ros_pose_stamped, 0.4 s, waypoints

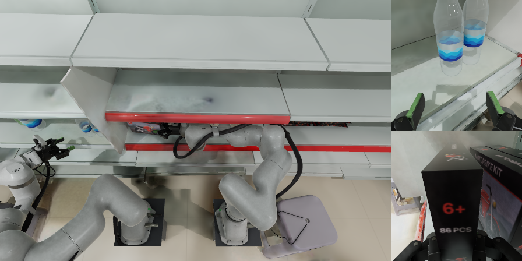R 456 189 68, 14 97 -20, 99 -15 -1, 33. L 341 669 82, 76 -52 -40, -56 -83 2, 86. Camera -179 -33 1054, 53 -2 -84, 0 -100 2
right_pose: {position: {x: 0.4563, y: 0.1892, z: 0.0676}, orientation: {x: -0.589, y: -0.504, z: -0.477, w: 0.414}}
right_gripper: {position: 0.0331}
left_pose: {position: {x: 0.3408, y: 0.6691, z: 0.0817}, orientation: {x: 0.803, y: -0.238, z: 0.521, w: 0.167}}
left_gripper: {position: 0.0856}

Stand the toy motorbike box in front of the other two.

right_pose: {position: {x: 0.4590, y: 0.1905, z: 0.0476}, orientation: {x: -0.587, y: -0.507, z: -0.477, w: 0.414}}
right_gripper: {position: 0.0001}
left_pose: {position: {x: 0.3406, y: 0.6689, z: 0.0812}, orientation: {x: 0.800, y: -0.246, z: 0.521, w: 0.166}}
left_gripper: {position: 0.0854}
